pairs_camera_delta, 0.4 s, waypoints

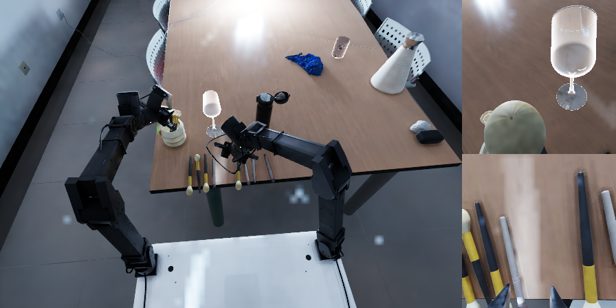R -1 14 940, -27 29 92, 93 32 17, 27. L -225 -161 894, 47 -35 81, 78 60 -19, 13. Camera 881, -2 -57 -82

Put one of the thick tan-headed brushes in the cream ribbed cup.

R: position x=+27 y=+30 z=+21 rotation rx=+7.0 ry=+11.0 rz=-15.4 grip=+1 | L: position x=-27 y=-54 z=+38 rotation rx=-16.9 ry=-6.9 rz=-13.2 grip=-13
